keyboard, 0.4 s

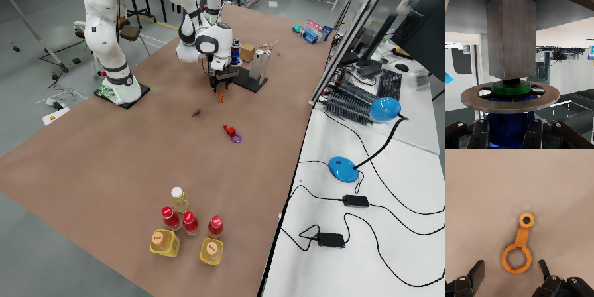R 32 727 931, 1 100 0, -91 1 -41, 72. L 110 626 1127, 100 0 4, -4 0 100, 40. Camera 767, 5 83 56, 100 -6 0

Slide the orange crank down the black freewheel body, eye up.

R> a4 f15 s3 L> x40
